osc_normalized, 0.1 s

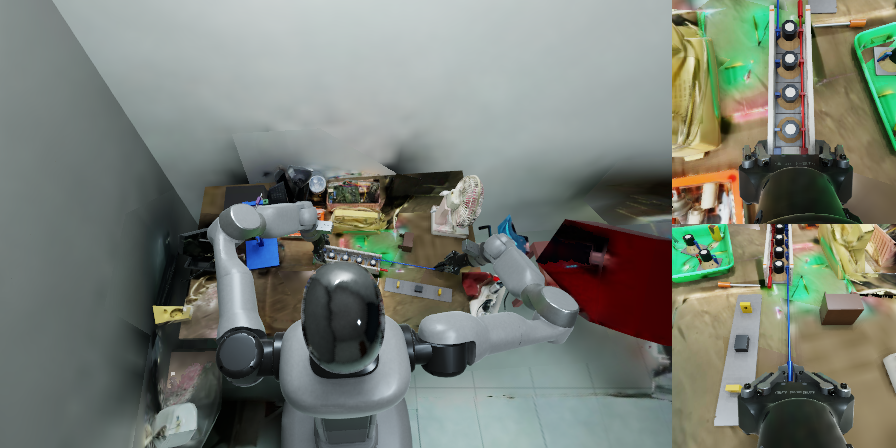R 409 -386 36, 15 55 -82, 96 -27 0, 9. L 503 32 26, -7 -25 -97, -96 27 0, 65. Camera -193 9 1502, 49 -1 -87, -6 -100 -2

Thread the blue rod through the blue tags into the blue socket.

[-0.002, -0.002, -0.003, 0.000, 0.000, 0.000, 1.00, 0.000, 0.000, 0.000, 0.000, 0.000, 0.000, 0.53]
